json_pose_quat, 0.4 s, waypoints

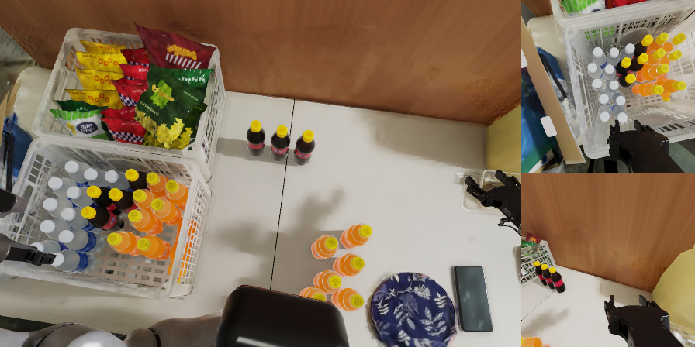R 430 -427 265, 77 29 -57, 37 -93 3, 64. L 104 497 235, 1 1 -100, -18 -98 -1, 42. Camera 127 21 1008, 30 5 -95, 18 -98 0
{"right": {"position": [0.430, -0.427, 0.265], "rotation": [0.075, -0.868, -0.173, -0.460], "gripper": 0.064}, "left": {"position": [0.104, 0.497, 0.235], "rotation": [0.004, -0.996, 0.090, -0.005], "gripper": 0.042}}

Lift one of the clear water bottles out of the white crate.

{"left": {"position": [0.101, 0.496, 0.169], "rotation": [0.002, -0.996, 0.088, -0.003], "gripper": 0.043}}
